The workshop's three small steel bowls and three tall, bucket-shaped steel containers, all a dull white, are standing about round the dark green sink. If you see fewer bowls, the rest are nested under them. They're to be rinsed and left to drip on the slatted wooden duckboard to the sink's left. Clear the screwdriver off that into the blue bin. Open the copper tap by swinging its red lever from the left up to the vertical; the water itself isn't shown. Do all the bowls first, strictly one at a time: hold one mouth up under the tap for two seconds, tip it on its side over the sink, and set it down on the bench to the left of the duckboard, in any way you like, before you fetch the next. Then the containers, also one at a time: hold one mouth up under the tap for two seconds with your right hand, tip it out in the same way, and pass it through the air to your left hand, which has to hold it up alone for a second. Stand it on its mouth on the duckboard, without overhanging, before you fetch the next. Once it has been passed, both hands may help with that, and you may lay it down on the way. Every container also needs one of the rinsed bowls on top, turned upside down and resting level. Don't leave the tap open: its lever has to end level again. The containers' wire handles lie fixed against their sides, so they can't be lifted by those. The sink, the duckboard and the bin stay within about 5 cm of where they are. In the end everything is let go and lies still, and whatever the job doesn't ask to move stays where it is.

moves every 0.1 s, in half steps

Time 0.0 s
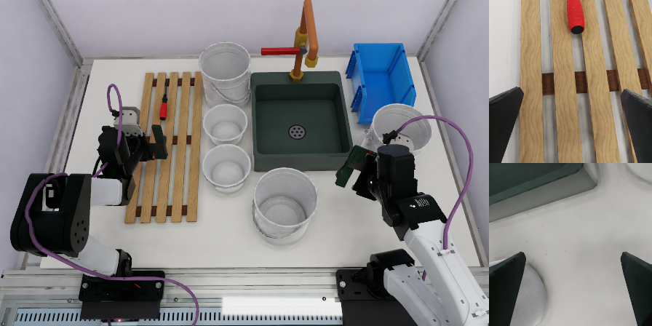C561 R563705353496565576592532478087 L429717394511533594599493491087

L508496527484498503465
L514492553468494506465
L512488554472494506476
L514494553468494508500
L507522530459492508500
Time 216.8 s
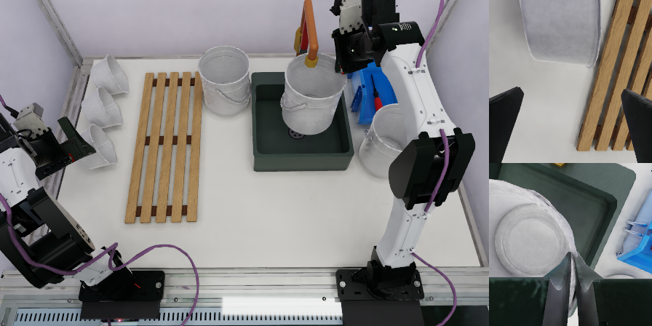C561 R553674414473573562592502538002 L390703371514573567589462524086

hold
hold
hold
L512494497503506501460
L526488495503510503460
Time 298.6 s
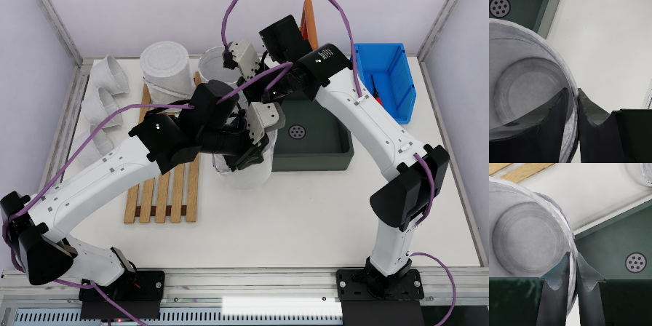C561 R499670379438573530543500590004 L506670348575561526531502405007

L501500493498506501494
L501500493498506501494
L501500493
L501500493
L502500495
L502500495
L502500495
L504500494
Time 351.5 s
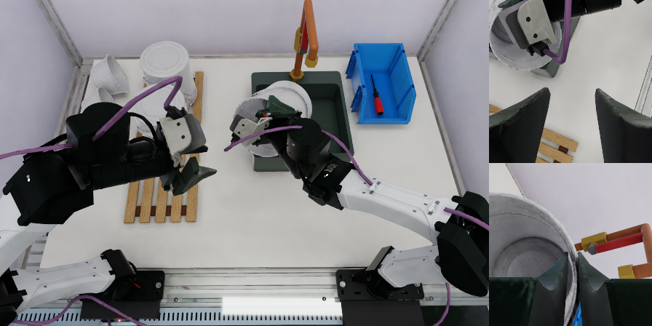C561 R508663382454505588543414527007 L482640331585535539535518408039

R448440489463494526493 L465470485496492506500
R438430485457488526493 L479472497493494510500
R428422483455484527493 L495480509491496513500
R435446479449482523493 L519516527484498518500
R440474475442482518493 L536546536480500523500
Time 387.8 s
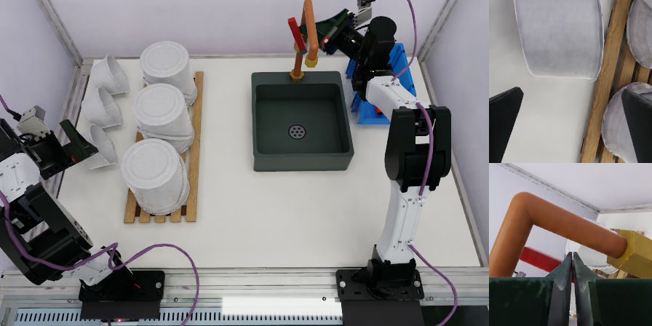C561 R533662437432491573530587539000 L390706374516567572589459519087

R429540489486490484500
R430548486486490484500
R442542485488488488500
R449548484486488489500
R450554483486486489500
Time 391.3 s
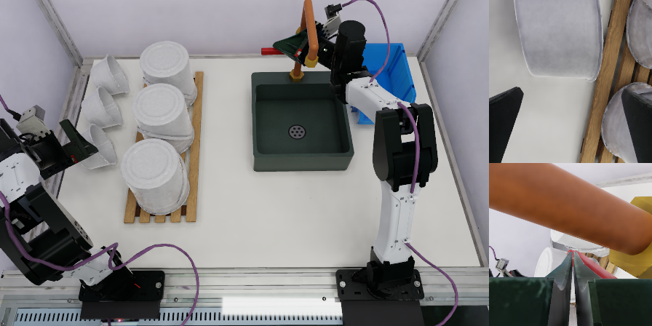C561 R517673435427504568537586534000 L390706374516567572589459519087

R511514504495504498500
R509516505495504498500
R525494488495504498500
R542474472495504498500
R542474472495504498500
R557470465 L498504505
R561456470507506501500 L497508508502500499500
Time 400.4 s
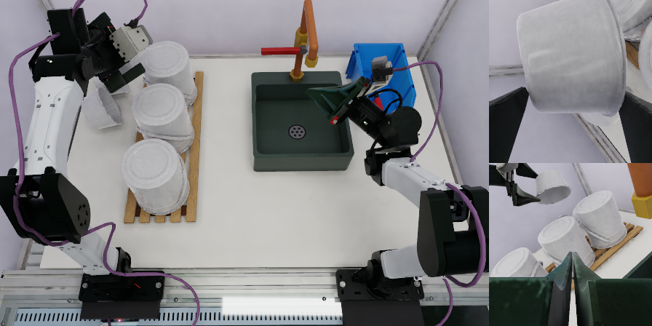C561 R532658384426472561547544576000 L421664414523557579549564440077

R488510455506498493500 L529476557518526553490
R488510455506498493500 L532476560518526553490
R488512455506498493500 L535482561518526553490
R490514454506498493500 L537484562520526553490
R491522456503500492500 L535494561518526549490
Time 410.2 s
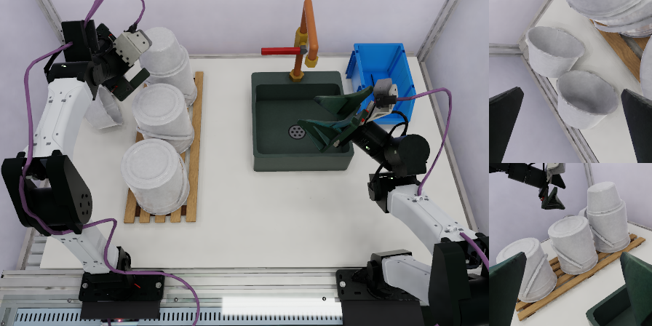C561 R530654368423467555549526583086 L417678418515561578565553446087

L487500495490464450500
L488506497488464450500
L488512497488464450500
L486514498485464449500
L484518499485464449500
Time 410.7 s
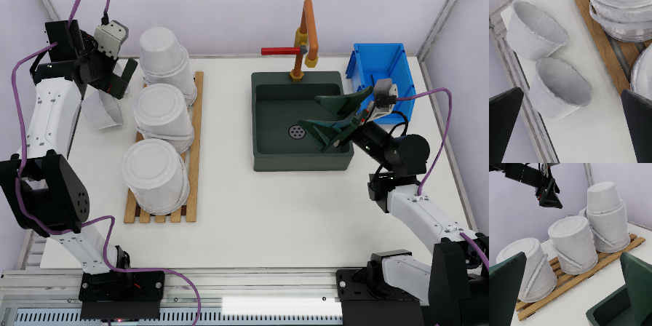C561 R530654368423467555549526583086 L412679416514562577586530460087

L482522499485464449500
L481528498485466449500
L480530496485466449500
L477538493484466450500
L476548491483466448500
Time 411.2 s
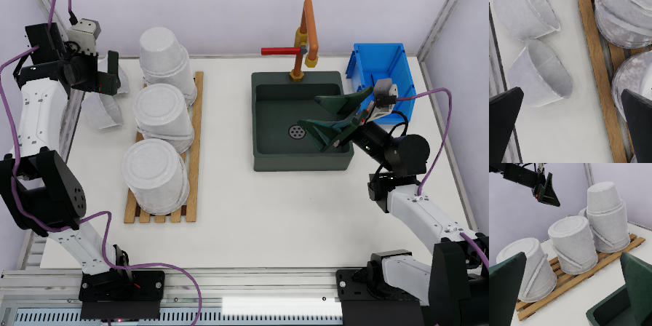C561 R530654368423467555549526583086 L406680414514563577597507477087

L474560486481466449500
L472570482480466447500
L465574481482464451500
L459572484484464452500
L461572487489468457500
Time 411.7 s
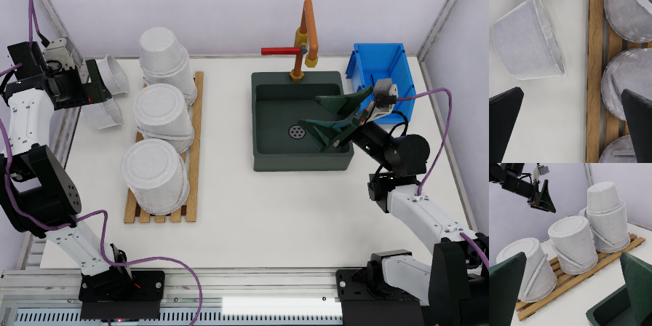C561 R530654368423467555549526583086 L397691408514568572597477502087

L466566494492474464500
L475558498495480469500
L487542506498486477500
L492536512501490482500
L496536515500494487500
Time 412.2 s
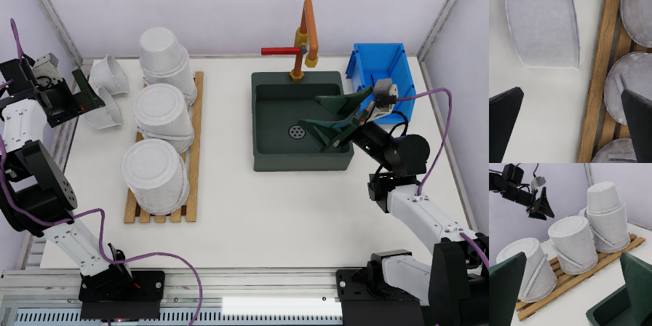C561 R530654368423467555549526583086 L392699406515568572592464515087

L497538517499494489500
L495540513498496492500
L494538511498496492500
L494536511498496492500
L494534511498496492500
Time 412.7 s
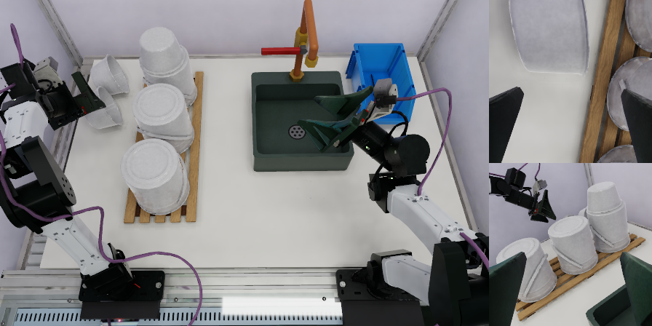C561 R530654368423467555549526583086 L391703407515568572591462516087

L496534511498496492500
L500530509498496492500
L501524506499498494500
L501520506
L501520506
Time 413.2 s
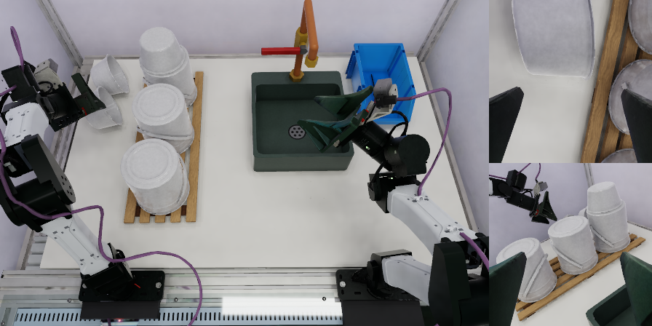C561 R530654368423467555549526583086 L390704407515567572591461517087

L501520506
L503520505
L502518504
L503512501
hold
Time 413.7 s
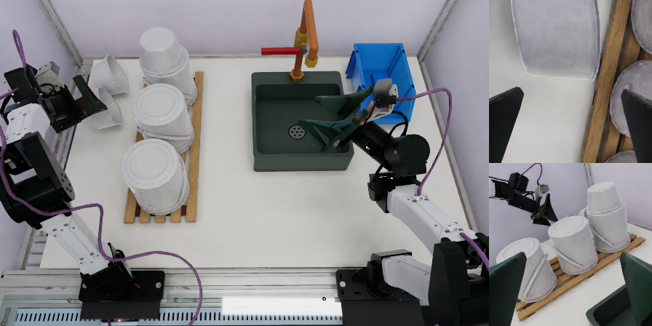C561 R530654368423467555549526583086 L390707408516568572590459518087

hold
hold
hold
hold
L494512507502500495500
L490524516504502489500
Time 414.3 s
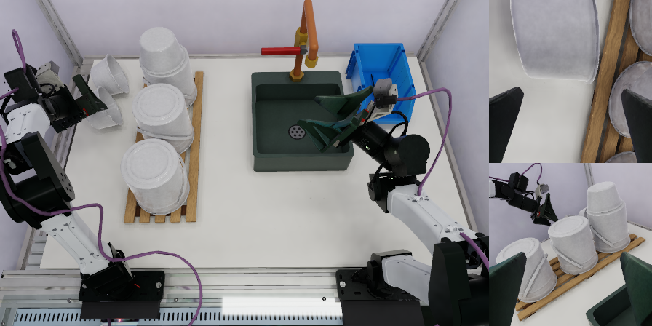C561 R530654368423467555549526583086 L390707409517567573589458518087

L488526517504502489500
L491528518503502492500
L497516521505502496500
L500502520506502499500
L501502522
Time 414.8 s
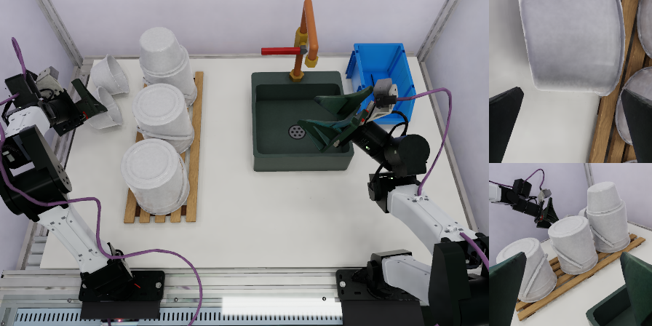C561 R530654368423467555549526583086 L388713410520566573587454518087

L503504521
L504506522
L505506524
L503504525
L504500527
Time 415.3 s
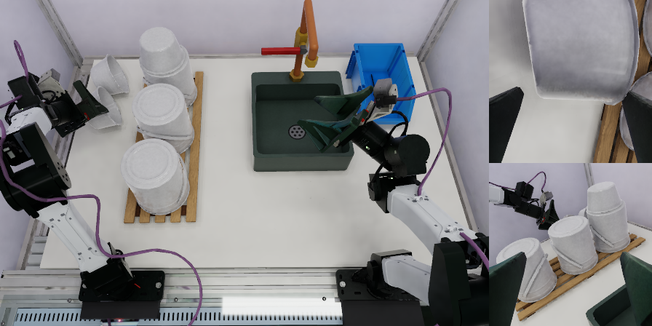C561 R530654368423467555549526583086 L388716412520566573586453518087

L504496527
L503490525
L500486524504502505500
L499482522504500505500
L498482521504500505500
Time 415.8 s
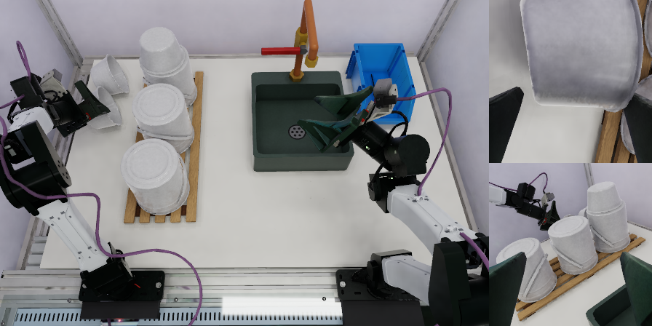C561 R530654368423467555549526583086 L388717413521566572586453518087

L499484518
L499484518504502505500
L500486515
L500494509
hold
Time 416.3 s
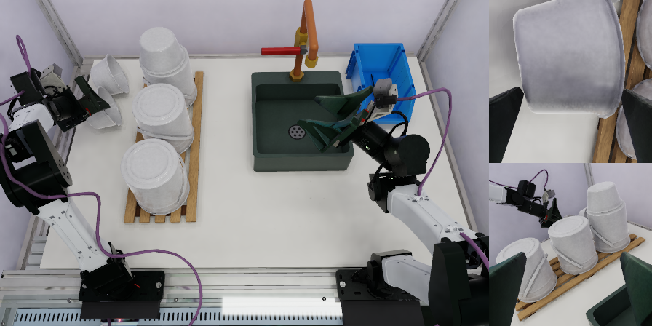C561 R530654368423467555549526583086 L389715415521564574587453516087

L497504499
L497502499
hold
hold
hold
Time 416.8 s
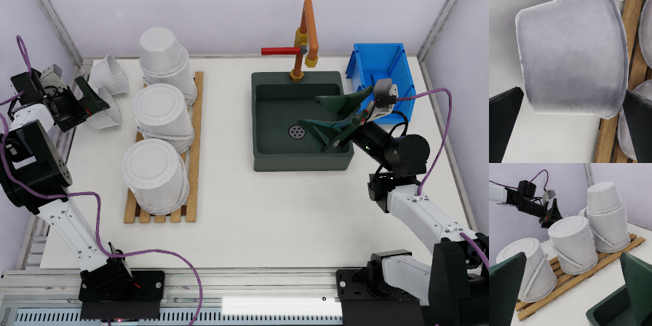C561 R530654368423467555549526583086 L389715415520565574587454517087

L499500498500500500460
L499500498500500500460
L499500498500500500460
L499500498500500500460
L499500498500500500460
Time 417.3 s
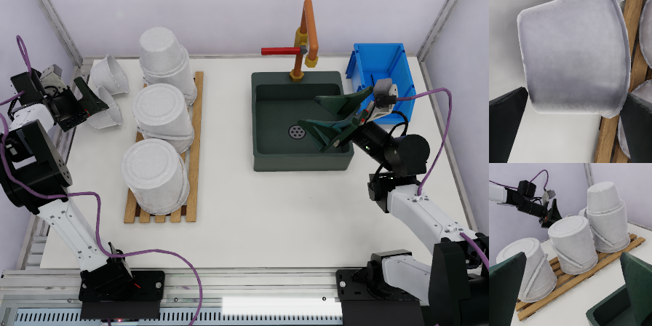C561 R530654368423467555549526583086 L388715415520565574587454517078

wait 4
L500490496
L501480493
L502438479
L504394465
L505396467
L499406478508500503490
L496434491509502505490
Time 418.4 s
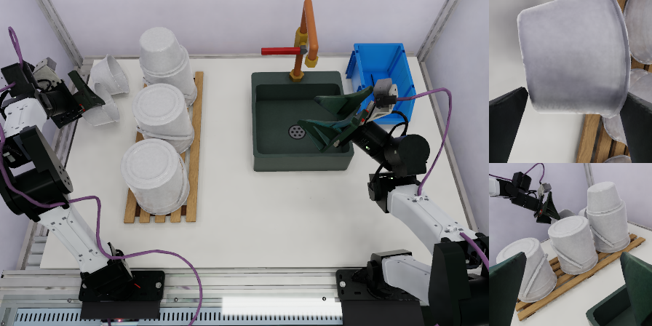C561 R530654368423467555549526583086 L389706412520566572587453518078

L497466493
L497476495
L495474498505502502490
L495472503508500503490
L497474503508500503490
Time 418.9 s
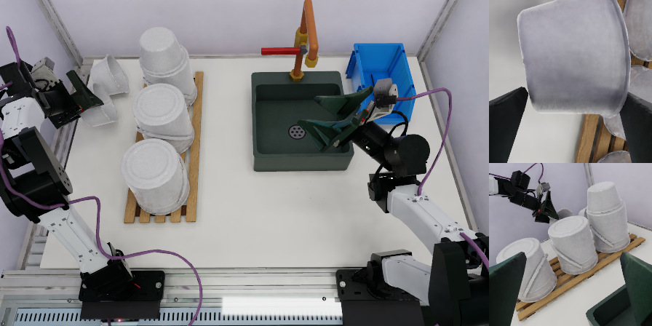C561 R530654368423467555549526583086 L389705411520567571587454519078

L501476502507502501490
L502480504507502501490
L502488504
L502496504
hold
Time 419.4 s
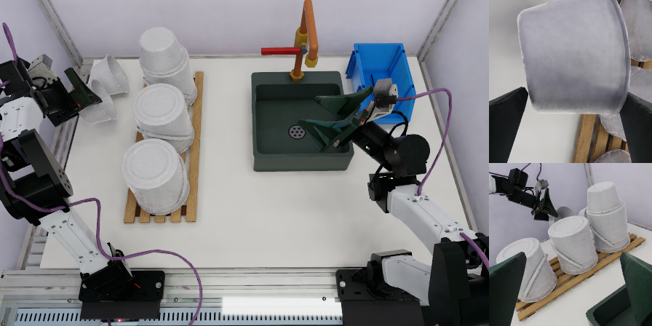C561 R530654368423467555549526583086 L389702411520565573587454517078

hold
hold
hold
hold
L500504500
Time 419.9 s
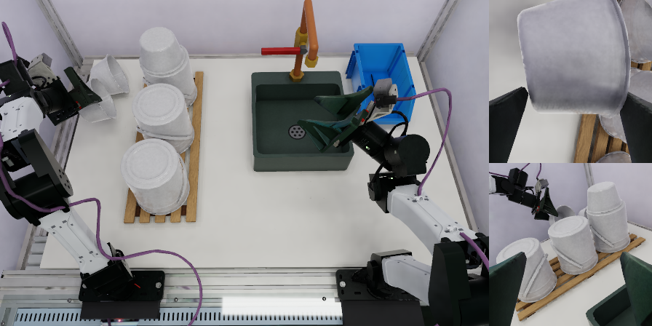C561 R530654368423467555549526583086 L389702411520564574587454516078

L499504498
L501506497
L501504497
L507496497498506514490
L514488496497512528490
L521478493498518543490
L526466490498520552490
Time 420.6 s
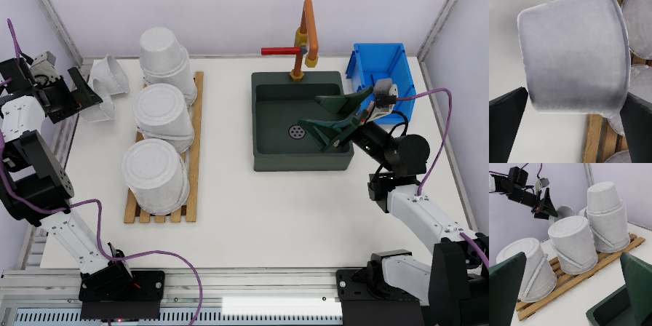C561 R530654368423467555549526583086 L390701411518566573592463511078

L530458488497522556490
L525456486498522558490
L520458482496520559490
L519462478495518560490
L521458475495518560490
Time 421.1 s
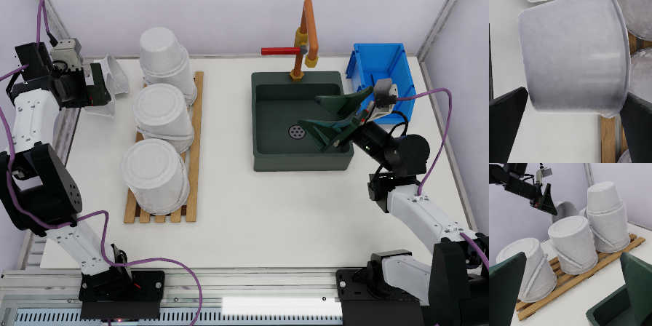C561 R530654368423467555549526583086 L398692410509568573600493494078

L521454475495518560490
L522448472495518560490
L522444472495516562490
L522444472495516562490
L524444471495516562490
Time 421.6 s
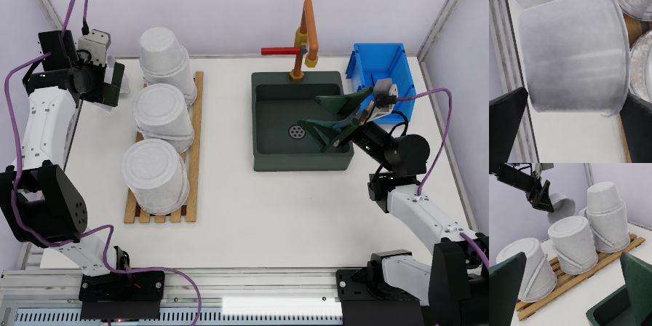C561 R530654368423467555549526583086 L407681406499568573595524478078

L524444471494514562490
L522444472494514562490
L525446473494514562490
L525448473494514562490
L527452472494512562490
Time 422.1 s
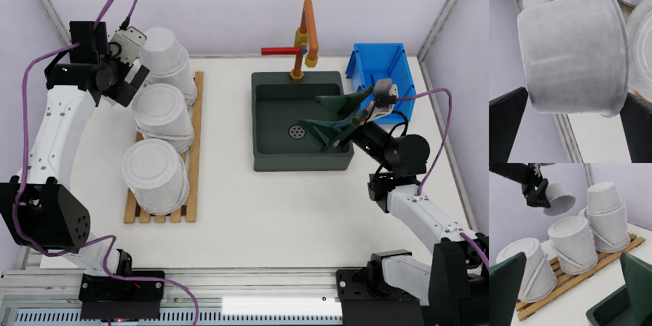C561 R530654368423467555549526583086 L418671404491566574578551464078

L529454473494512564490
L534458473496512563490
L537460474496512563490
L541464474497510565490
L546466476499510564490
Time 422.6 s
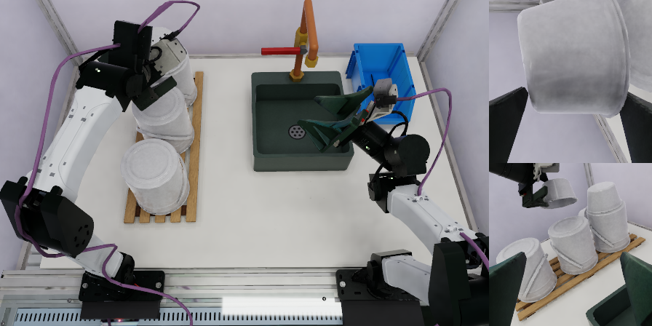C561 R530654368423467555549526583086 L432665400484562576551572452078

L545478479500508562490
L540492482497506556490
L527502487497500550490
L506510493496494539490
L497524497495492533490
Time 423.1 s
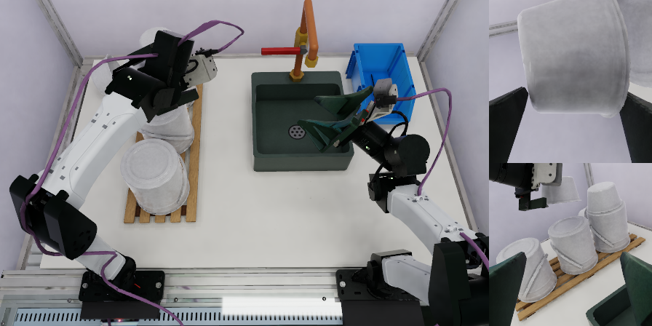C561 R530654368423467555549526583086 L443662397480557580529581449078

L493532499496492528490
L495538498497492526490
L497542497497492526490
L499538498497492523490
L500532500498492521490
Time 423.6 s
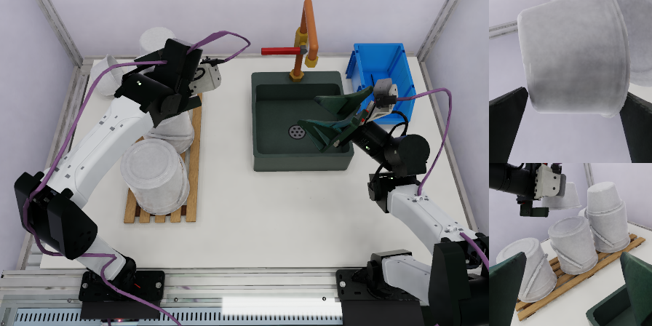C561 R530654368423467555549526583086 L444665396477557579524582448078

L498532501500492520490
L498536501498492521490
L498534501498492521490
L494526501498492519490
L490522502499490518490
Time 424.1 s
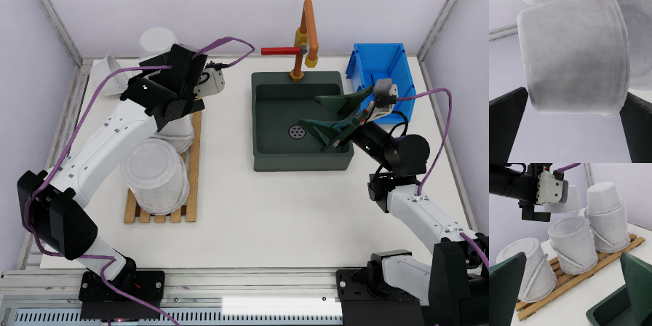C561 R530654368423467555549526583086 L446667396477556580522583448078

L489522501498490519490
L489524501498490519490
L489524501497490517490
L489522501496492515490
L488514499499494512490
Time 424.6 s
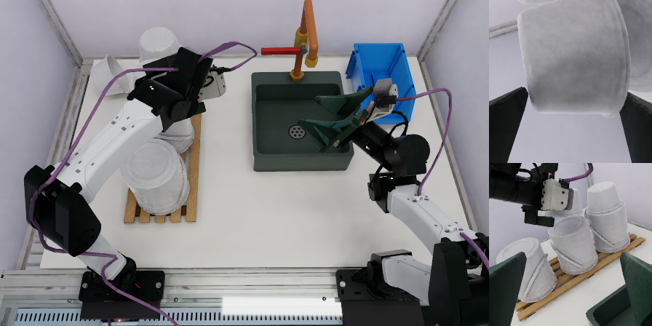C561 R530654368423467555549526583086 L446670397473556578519583447078

L490502498502494508490
L492494497502496504490
L497490499
L500492500
L500494500
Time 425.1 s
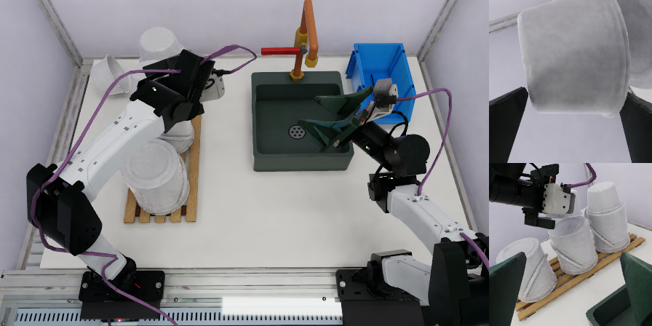C561 R530654368423467555549526583086 L444671396469555578517584448078

L500494500
L500494500
L500494500
L500494500
L500494500
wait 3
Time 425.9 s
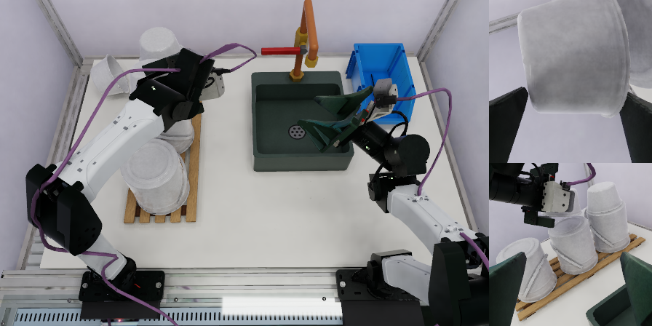C561 R530654368423467555549526583086 L444670396469554578517584448078

hold
L501512502
L500520504
L498526505500498500490
L498532505
L496538506
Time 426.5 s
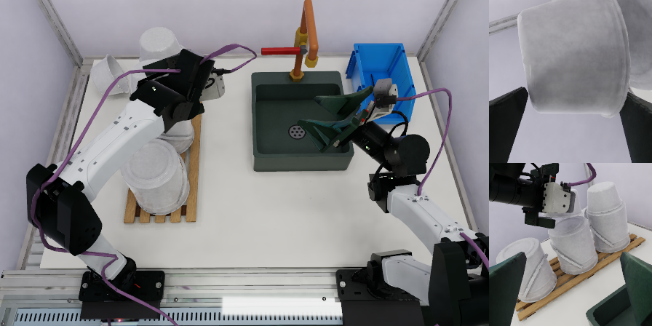C561 R530654368423467555549526583086 L445671397469554578517584448078

L496536506
L495534504
L495534504
L495536504
L495530504
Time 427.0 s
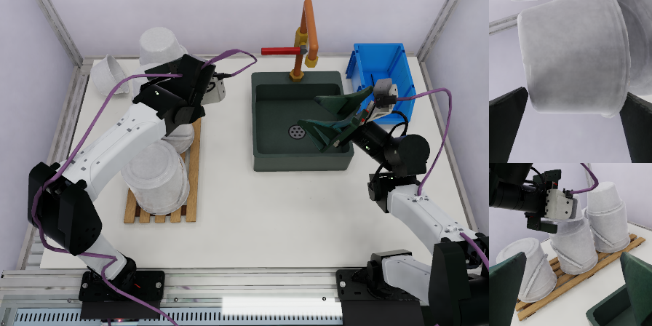C561 R530654368423467555549526583086 L445674397469555578517584448078

L495524504
L495520504
L495522503
L495522503
L494522501
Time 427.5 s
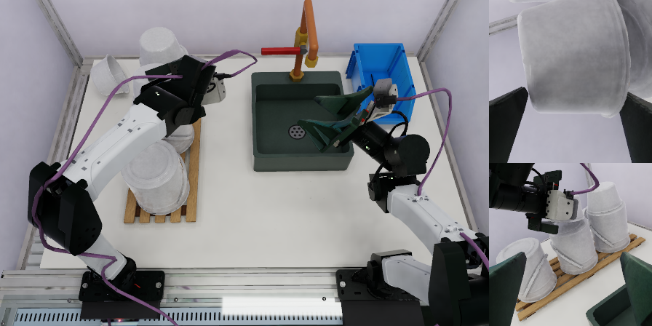C561 R530654368423467555549526583086 L445675397469554578518584449078

L494518501
L496512502
L499504503
hold
hold
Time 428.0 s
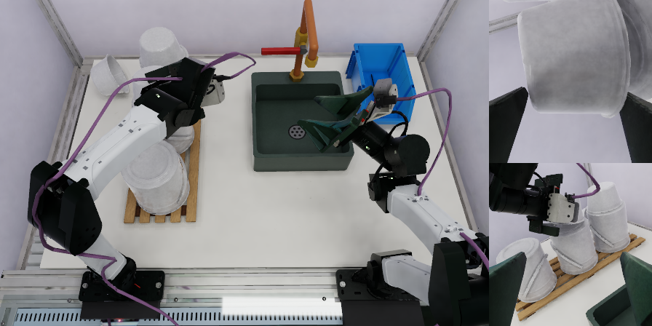C561 R530654368423467555549526583086 L444676397469554578518584449078

hold
hold
L501502497498500501514
L500502496500500500509
L501506488500500500509
